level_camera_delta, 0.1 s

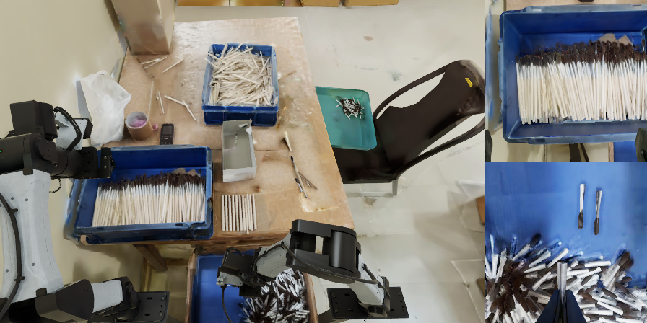R 15 1022 188, -17 98 -3, 4 4 100, 4. L -358 596 376, -1 88 48, 100 -1 4, 98. Camera 950, 1 84 55, 100 -1 0

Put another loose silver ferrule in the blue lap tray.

R459558499504504509496 L500500500500500500501
